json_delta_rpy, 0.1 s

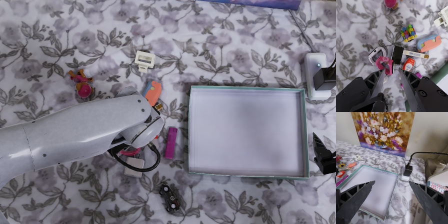R 360 -299 205, 80 22 -56, 28 -96 2, 78. L 369 128 70, 10 9 -99, 70 -71 1, 31. Camera 97 40 1091, 32 1 -95, 3 -100 0

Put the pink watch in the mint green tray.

{"left": {"position": {"x": -0.1, "y": 0.0, "z": -2.2}, "grip": 0.38}}
